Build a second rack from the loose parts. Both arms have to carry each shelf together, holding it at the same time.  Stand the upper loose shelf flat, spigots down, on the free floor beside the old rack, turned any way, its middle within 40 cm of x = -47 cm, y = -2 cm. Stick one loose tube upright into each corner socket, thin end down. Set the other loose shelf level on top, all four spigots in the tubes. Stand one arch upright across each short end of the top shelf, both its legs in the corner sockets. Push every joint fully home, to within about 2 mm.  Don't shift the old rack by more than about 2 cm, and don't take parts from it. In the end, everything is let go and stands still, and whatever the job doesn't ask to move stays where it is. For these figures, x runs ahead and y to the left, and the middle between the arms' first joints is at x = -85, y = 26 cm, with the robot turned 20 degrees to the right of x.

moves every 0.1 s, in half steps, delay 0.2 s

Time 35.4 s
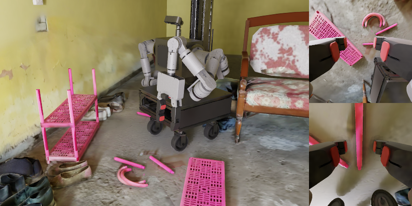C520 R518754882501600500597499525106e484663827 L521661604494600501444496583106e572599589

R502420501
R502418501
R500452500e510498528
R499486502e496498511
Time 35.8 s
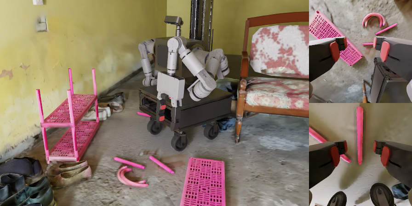C520 R517741882501600500597499525106e486663830 L521661604494600501444496583106e572599589

hold
hold
hold
L496508505502498501500e502506501
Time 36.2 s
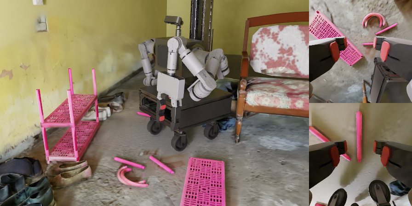C520 R518737882502600500597499525106e487663834 L521661604494600501444496583106e572600589

L487526519508490501500e506520502
L479552537516478501500e513540506
L473576552522468503500e522562509
L470596566527458502500e533576515
L469608574532450500500e542584520
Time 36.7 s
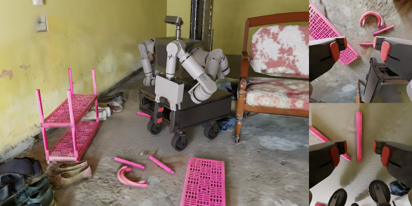C520 R518737882502600500597499525106e487663834 L518668610492599509436488576106e574605590

L471618575535442497500e552590527
L476624574533436494500e563590533
L483628570532434492500e572586538
L494630563531434489500e580580545
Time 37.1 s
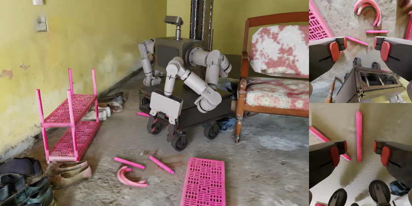C520 R518737882502600500597499525106e487663834 L511690625486595527412475541106e584622595

L505626554530432487500e585570549
L517620545528434486500e589560550
L526614536524440485500e587546549
L535602528518446485500e579534547
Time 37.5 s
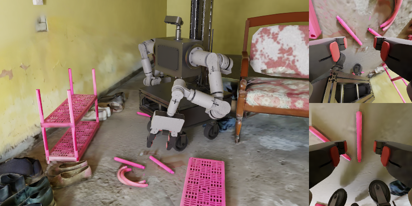C520 R518737882502600500597499525106e487663834 L510716637477589539403480489106e600638604

L536586524515452486500e572524543
L536570518512462489500e560516534
L528552511509472492500e544508525
L520530504504484495500e525504514
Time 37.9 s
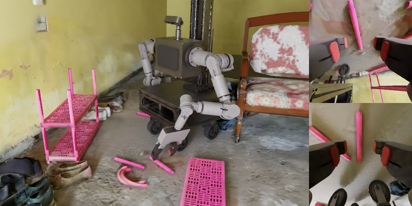C520 R518737882502600500597499525106e487663834 L517736642471586541413493451106e615645612

L508512502501494498500e508502507
hold
hold
hold
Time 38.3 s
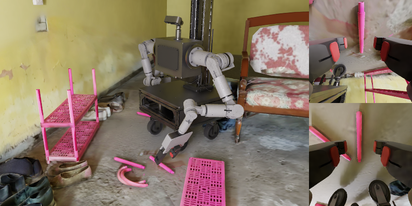C520 R518737882502600500597499525106e487663834 L520742644469586540418498443106e621646616

hold
L500508500
L498516499
L498518499
L500516500500498500500
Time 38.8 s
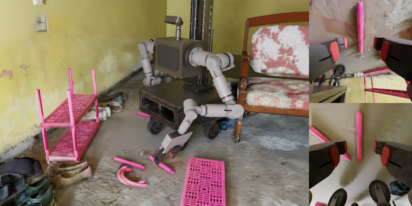C520 R518737882502600500597499525106e487663834 L519742643469586540418497442106e621646616

L498514499
L500514500
L500512500
L500510500
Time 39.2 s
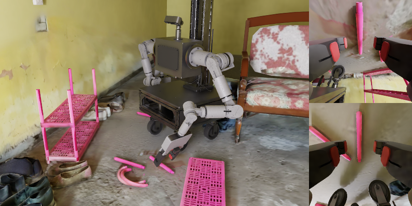C520 R518737882502600500597499525106e487663834 L519745643468586539419497442106e620647617

L500510500500498500500
L500510500
L500506500
L500504500
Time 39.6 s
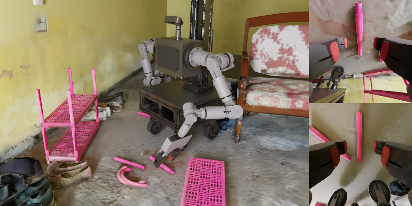C520 R518737882502600500597499525106e487663834 L519747643468586539419497441106e620647618

L500506500
L500506500
L499506502
L499506502
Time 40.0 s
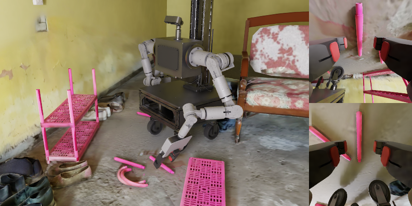C520 R518737882502600500597499525106e487663834 L519749643468586539419497441106e620648618

L500504500
L500504500
L500506500
L500506500
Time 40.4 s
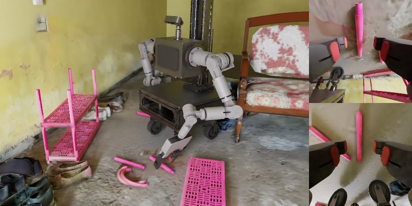C520 R518737882502600500597499525106e487663834 L519750643468586539419497441106e620648618

L500504500
L500504500
L500506500
L500506500
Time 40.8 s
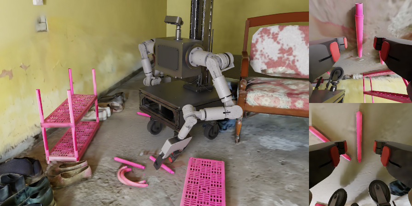C520 R518737882502600500597499525106e487663834 L519751643468586539419497441106e620648619

L502504501
hold
hold
hold
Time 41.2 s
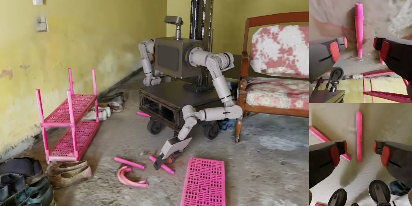C520 R518737882502600500597499525106e487663834 L519752643468586539419497441106e620648619

hold
L500502500
L499504502
L500504500
L500504500
L500504500
L500504500
L498504499
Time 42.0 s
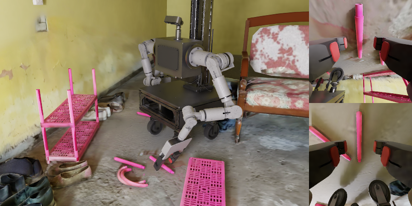C520 R518737882502600500597499525106e487663834 L519753643468586539419497441106e620649619

L499504502
hold
L500502500
L500504500
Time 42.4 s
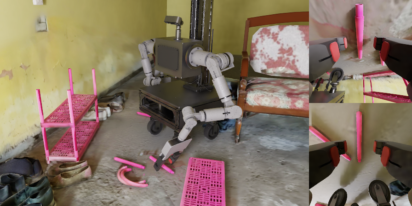C520 R518737882502600500597499525106e487663834 L519753643468586539419497441106e620649619

L500504500
L498504499
L500504500
L500504500
L500504500
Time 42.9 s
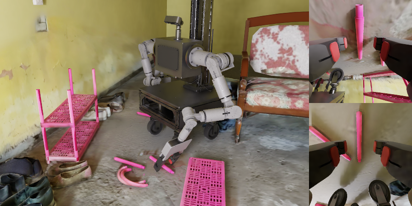C520 R518737882502600500597499525106e487663834 L519754643468586539419497441106e619649620

L500504500
hold
L500502500
L500500500
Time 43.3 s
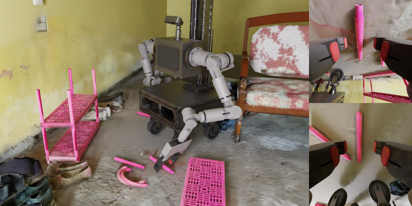C520 R518737882502600500597499525106e487663834 L519755643468586539419497441106e619649620

hold
L502500501
L503498499
hold
L500498500500500500479
L500498500501500498479
L500502500501500498490
L500506500500500500474
L500506500500500500482
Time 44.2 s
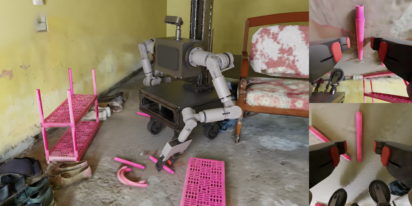C520 R518737882502600500597499525106e487663834 L520755643468586539419497441074e619649620

L499504502500500500491
L500504500500500500483
L500506500500500500483
L500506500500500500496
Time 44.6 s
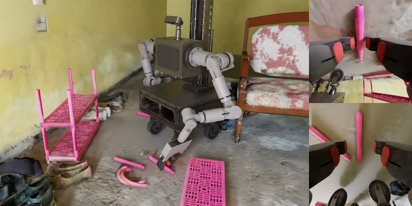C520 R518737882502600500597499525106e487663834 L519756643468586539419497441034e619649620

L499504502500500500488
L500504500500500500496
L500504500
L500484500
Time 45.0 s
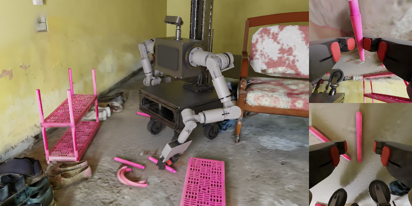C520 R518737882501600500597499525106e487663834 L520757643468586539419497441003e619649620

L500462500
L501426498
L501398498
L502436501
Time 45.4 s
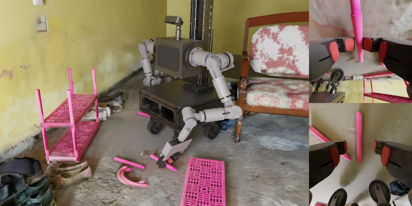C520 R518737882501600500597499525106e487663834 L520752643469587539419498441002e619648619

L503484499
hold
hold
hold
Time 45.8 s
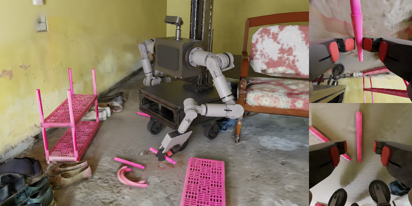C520 R518737882501600500597499525106e487663834 L519741643468586539419497441002e621646616

hold
L507498498e509496499
L529494488504500501498e527486494
L554486478508502502498e550470489
L567472467508502507498e564456485
L566456460507504511498e571444483
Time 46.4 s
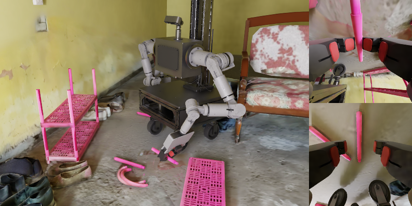C520 R518737882501600500597499525106e487663834 L523740641468586541419497441002e625643615

L554442457504506514498e566436479
L535432457501506515498e557434481
L521430463499506516498e544438481
L509440471499506515498e532450485
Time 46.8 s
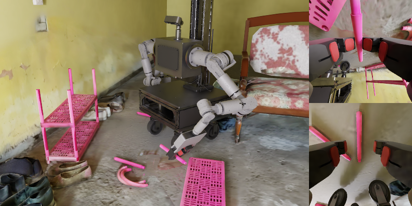C520 R518737882501600500597499525106e487663834 L536731632463581545417493444002e638633611

L503462484499504510498e518468491
L499484496e507488498
hold
hold
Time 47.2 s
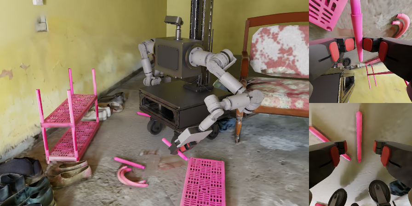C520 R518737882501600500597499525106e487663834 L537720627457578545417485447002e644623609

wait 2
L539512490498504493498e505490497
L638534469493516477498e521470499
L743538453489528463498e534448499
L790518449491534455498e539436498
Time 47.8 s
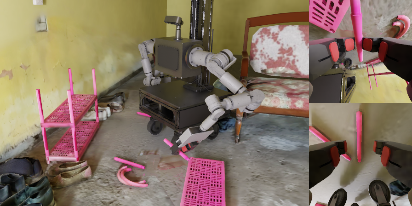C520 R518737882501600500597499525106e487663834 L544722625461580546414487450002e645621609

L763488462497532459498e527440494
L673476479500522473498e514460496
L570486491500510487498e505484497
L513496500
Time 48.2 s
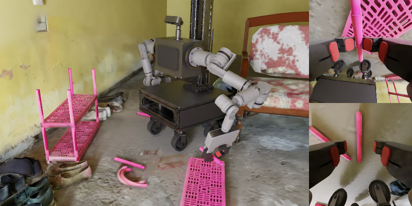C520 R518737882501600500597499525106e487663834 L597724615495589546405511469002e651611608

hold
hold
hold
L503502503e501500503
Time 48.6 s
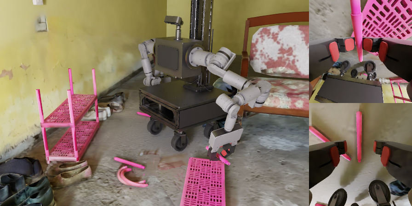C520 R518737882501600500597499525106e487663834 L602723615499589546405514472002e652609608

L513508511503502503498e505494504
L524512518507506504498e510486503
L537518529507510504498e512478502
L546522534506512506498e516470503
L559526538508514507498e516466503
L563528538508516509498e511462499
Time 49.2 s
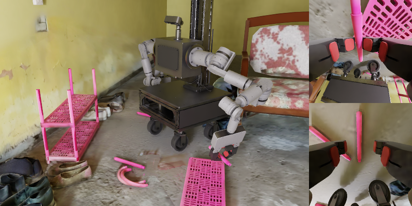C520 R518737882501600500597499525106e487663834 L607726619499587549403511479002e654605609

L569528535508516509498e508460496
L575530533506518508498e504460495
L579530528504518508498e500462494
L582530525502518507498e498464493
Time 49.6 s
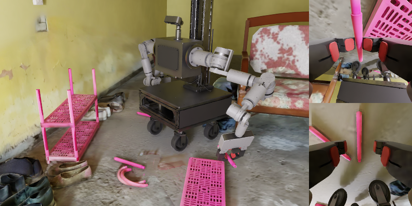C520 R518737882501600500597499525106e487663834 L621732627500585553401505491002e656598609

L582528520500518506498e495468490
L581526516500518506498e493474489
L576524512499518504498e491480489
L568522510497516503498e490484491
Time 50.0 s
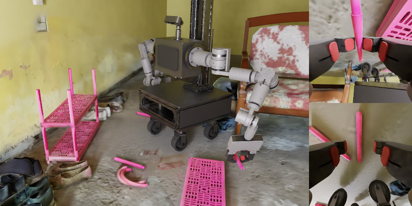C520 R518737882501600500597499525106e487663834 L637738631502584554400500505002e656591607

L558516508499514504498e492488491
L546510509499510502498e494494494
L527508502e495498496
L510504501e499500497
